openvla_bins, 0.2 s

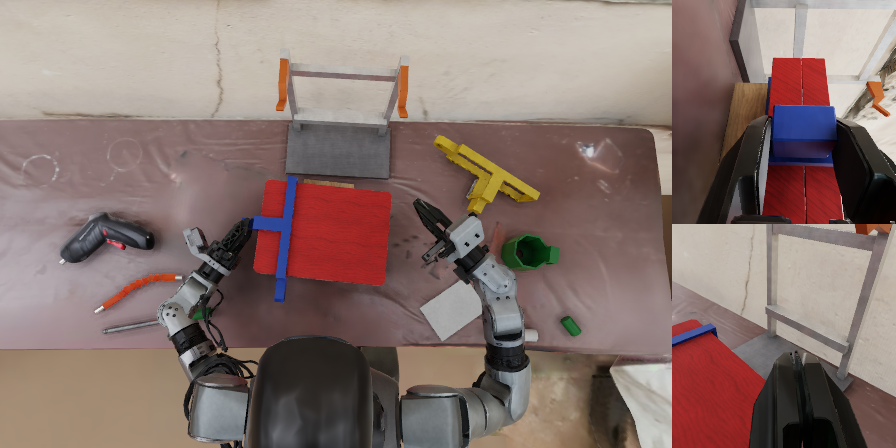R 142 -32 659, -65 -73 23, 76 -64 11, 0. L -179 1 790, 57 -80 16, 3 -17 -98, 32. Camera 860, 2 -17 -98

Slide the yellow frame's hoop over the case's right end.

128 128 128 128 128 128 0 131 129 129 128 128 128 0
